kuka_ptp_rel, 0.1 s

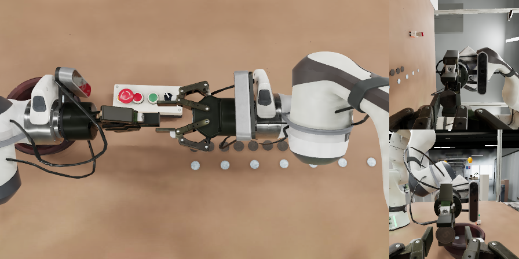R joints 25 12 2 -136 112 106 -150, 410 -59 260, 0 100 -4, 100 1 1, 50. L joints -18 20 -24 -128 -122 118 67, 402 -42 259, 4 -100 -1, 0 -1 100, 26. Camera 267 -113 892, 18 -2 -98, 2 -100 2

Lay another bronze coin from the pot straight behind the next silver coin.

R: GRIP(50.4)
L: GRIP(0.3)
